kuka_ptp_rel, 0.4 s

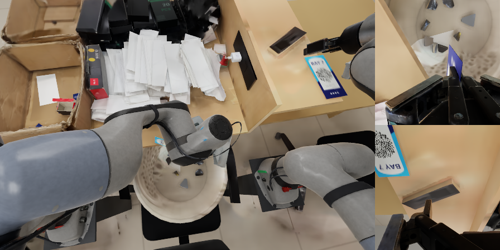R joints -2 -63 -8 -158 -5 125 -6, 349 -507 395, 48 -1 -87, -1 100 -2, 88. L joints -96 19 20 -121 -2 131 -142, 137 -78 89, 5 13 -99, -92 40 1, 2. Camera -12 0 852, 33 -9 -94, -15 -99 5

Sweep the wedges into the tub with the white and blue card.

L: PTP_REL {A1 0.90, A2 -7.55, A3 -1.17, A4 -1.99, A5 -1.40, A6 -3.07, A7 7.84}
L: GRIP(0.4)
